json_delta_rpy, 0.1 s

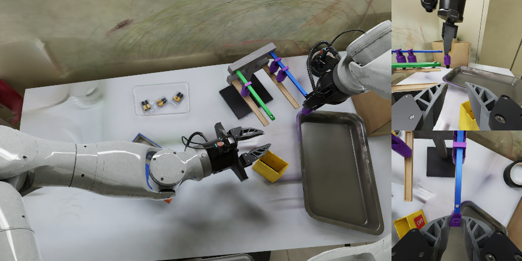R 390 -351 179, 15 7 -99, 43 -90 0, 19. L 318 -213 153, 26 -95 -20, -96 -27 4, 29. Camera 102 -4 864, 34 -6 -94, -12 -99 2

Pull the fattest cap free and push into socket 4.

{"right": {"position": {"x": -6.1, "y": 5.3, "z": 2.0}, "rotation": {"roll": 0.3, "pitch": 0.2, "yaw": 0.0}, "grip": 0.00}, "left": {"grip": 0.38}}
